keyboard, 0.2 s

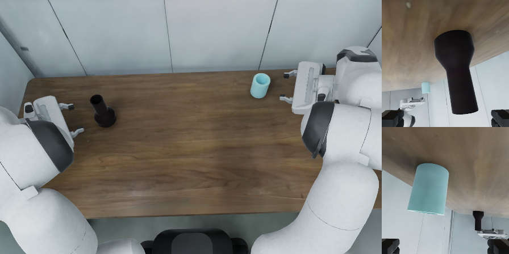R 322 900 650, -91 30 28, -26 11 -96, 78. L -412 889 520, 82 29 48, -47 -13 88, 78. Camera 1013, -2 88 48, 100 2 0

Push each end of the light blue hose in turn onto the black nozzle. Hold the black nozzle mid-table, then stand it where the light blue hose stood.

R> d1 f5 w5 k1 e2 j1 L> a1 f4 w5 k1 q2 l2
